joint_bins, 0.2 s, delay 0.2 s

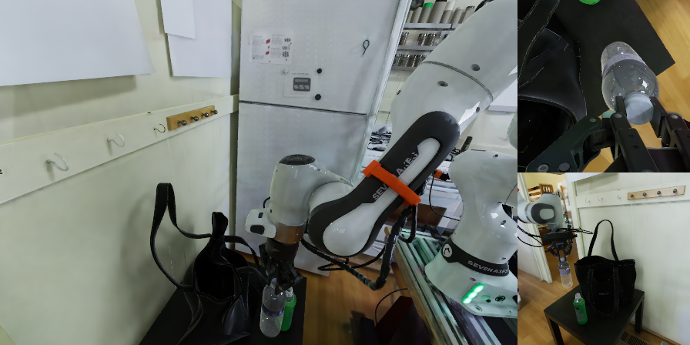R joints 45 22 -23 -131 25 152 -49, 501 193 386, 1 7 -100, -77 63 4, 28. Camera 480 556 879, 21 -88 -44, -96 -26 7

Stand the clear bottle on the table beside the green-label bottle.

122 138 135 132 134 133 123 0
